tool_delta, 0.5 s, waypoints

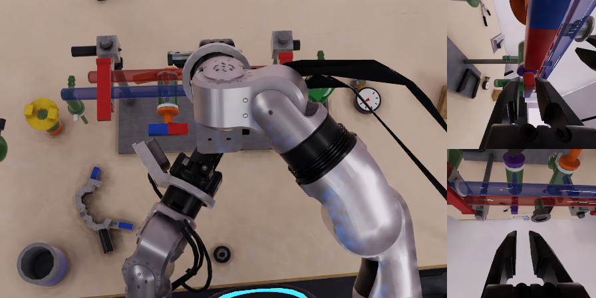R -10 647 308, -5 77 63, -100 -2 -5, 18. L 2 743 251, 47 -2 88, 0 -100 -2, 22. Camera 927, 0 96 28, 100 0 0

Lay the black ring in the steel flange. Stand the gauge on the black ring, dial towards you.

R499488503505500501501 L500500500500500500499
